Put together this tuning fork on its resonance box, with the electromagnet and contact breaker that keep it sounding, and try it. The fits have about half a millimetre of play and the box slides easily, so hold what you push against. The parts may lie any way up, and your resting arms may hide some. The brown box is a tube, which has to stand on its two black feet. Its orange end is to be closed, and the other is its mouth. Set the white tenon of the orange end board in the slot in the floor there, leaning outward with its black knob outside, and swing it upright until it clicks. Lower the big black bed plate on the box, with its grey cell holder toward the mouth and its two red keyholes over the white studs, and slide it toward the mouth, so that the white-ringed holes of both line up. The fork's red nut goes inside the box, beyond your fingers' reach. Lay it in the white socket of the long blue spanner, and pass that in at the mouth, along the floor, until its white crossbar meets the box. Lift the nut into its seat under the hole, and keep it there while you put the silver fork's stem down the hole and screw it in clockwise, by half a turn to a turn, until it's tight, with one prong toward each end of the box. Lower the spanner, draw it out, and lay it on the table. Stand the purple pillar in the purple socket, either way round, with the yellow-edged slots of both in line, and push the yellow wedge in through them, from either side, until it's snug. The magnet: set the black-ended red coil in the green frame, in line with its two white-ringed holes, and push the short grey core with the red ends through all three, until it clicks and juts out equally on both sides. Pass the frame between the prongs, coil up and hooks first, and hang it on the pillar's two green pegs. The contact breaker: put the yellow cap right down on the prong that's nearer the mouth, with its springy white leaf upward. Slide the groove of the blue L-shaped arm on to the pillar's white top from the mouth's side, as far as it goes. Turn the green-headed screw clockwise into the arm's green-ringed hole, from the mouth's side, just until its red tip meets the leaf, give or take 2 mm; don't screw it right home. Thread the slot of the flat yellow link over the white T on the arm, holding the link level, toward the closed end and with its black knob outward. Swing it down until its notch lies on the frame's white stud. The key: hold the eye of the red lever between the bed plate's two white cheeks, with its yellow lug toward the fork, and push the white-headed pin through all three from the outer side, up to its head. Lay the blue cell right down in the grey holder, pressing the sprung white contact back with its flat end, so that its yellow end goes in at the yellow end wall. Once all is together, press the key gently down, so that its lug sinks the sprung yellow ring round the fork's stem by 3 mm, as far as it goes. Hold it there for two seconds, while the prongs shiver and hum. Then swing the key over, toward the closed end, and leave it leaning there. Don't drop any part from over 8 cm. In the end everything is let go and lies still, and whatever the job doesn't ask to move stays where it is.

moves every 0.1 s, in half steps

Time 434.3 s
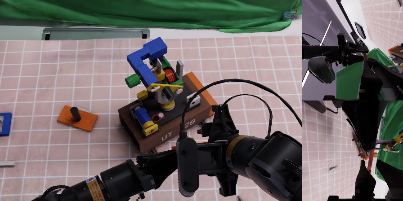C560 R523663319474583549491447584039 L512661312591504541475583550015

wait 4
R504488494 L501508520488492501490
R507476487 L505516540476482502490
R512462477 L506528558466476502490
R516452471 L507540562462474503490
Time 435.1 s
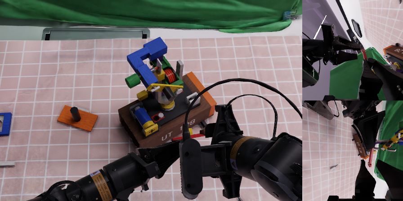C560 R524659317474583550491447584039 L513664318587510548469588537015

R537464463494512504500 L503546562462472503490
R555480460489524511500 L500546560462472503490
R563516463483534515500 L498544560462472501490
R566552469479538516500 L496542560464472501490
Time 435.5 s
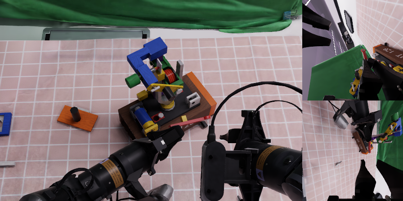C560 R532655312475583550504449586039 L512671328578522558464592514015

R545552479483528511500 L499530542474480500490
R537556483485530513500 L497528546474480498490
R537560485485534517500 L494528557472478496490
R527546490487526515500 L495522544478482498490
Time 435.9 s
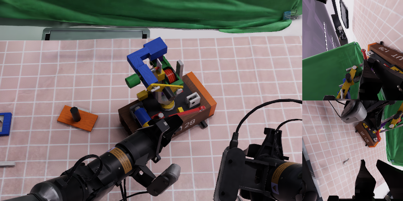C560 R539665308478586547522458588039 L512676336571530563464593496015

R525548488487528515500 L490520555480482495490
R527554488485532517500 L487522567480480495490
R523546490489526513500 L488516555484484495490
R523550486487530513500 L492510531490492497490
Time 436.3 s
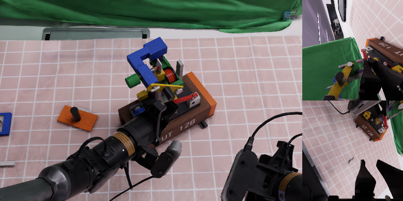C560 R543672306479587544538466586039 L511678345566535567466593484015

R525556484485534515500 L497506510
R531568480481542519500
R531572480479544520500
R526570478481544519500
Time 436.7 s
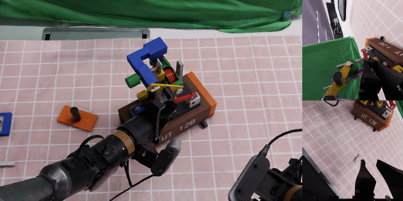C560 R548683303481590540558477578039 L511679346566536567467593482015

R524568478481544519500
R522566478481544517500
R521562482483540515500
R515550485487532513500
